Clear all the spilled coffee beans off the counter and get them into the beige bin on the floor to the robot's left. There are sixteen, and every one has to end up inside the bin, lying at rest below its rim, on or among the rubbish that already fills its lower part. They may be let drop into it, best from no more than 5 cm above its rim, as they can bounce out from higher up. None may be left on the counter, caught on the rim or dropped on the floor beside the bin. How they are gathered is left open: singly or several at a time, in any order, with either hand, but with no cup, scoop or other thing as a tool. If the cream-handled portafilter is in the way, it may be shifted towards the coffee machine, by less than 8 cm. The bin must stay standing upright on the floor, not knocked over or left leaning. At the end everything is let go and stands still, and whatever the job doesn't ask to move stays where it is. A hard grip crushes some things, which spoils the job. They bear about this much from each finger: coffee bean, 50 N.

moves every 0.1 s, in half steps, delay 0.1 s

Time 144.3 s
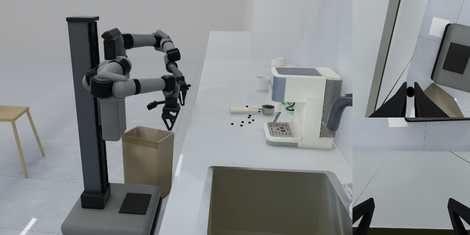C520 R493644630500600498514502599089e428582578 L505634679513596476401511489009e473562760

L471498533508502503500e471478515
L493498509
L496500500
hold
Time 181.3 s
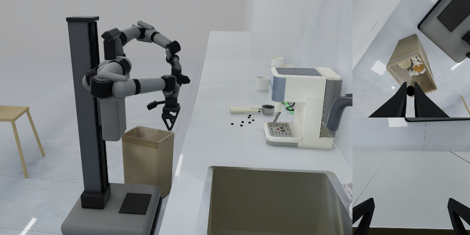C520 R493644630500600498514502599089e428582578 L498633733495600504417498444009e446552775

L496498496
L498498496
L498498496
L498498496
L498498496
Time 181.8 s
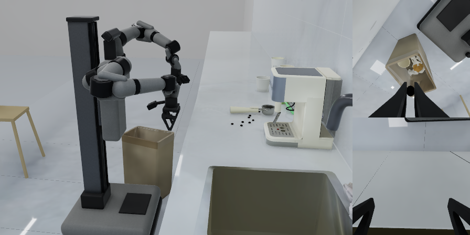C520 R493644630500600498514502599089e428582578 L497633733495600504417498444009e445552775

hold
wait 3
L503520508502498502500e508506499
L508578533507498507500e530524499
L503652570516498514500e558552498
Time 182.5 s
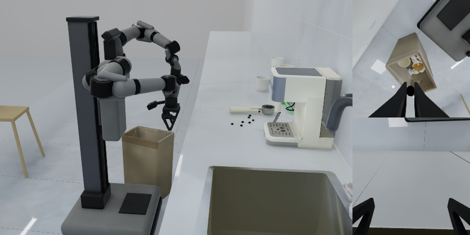C520 R493644630500600498514502599089e428582578 L497635734494600505417498444009e447553774

L477722607525502524500e578582496
L433756628531512529500e584606491
L392756640535526530500e575620488
L364728637531538531500e559626486
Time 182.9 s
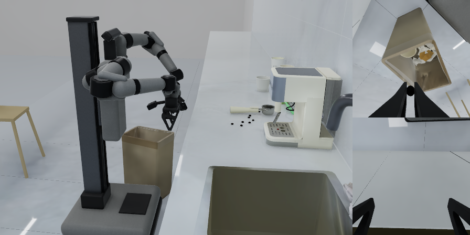C520 R493644630500600498514502599089e428582578 L490677756480595524415496448009e459568773

L360686619523544528500e541618484
L385632589514542523500e525596485
L429578550507530513500e513564489
L476532517502512504500e506528495
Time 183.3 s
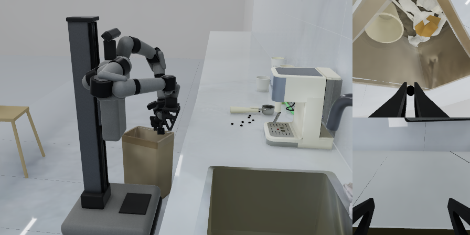C520 R493644630500600498514502599089e428582578 L463710779472585545406484471009e467588771

L508508503
L510504503
L510502503
L510502501
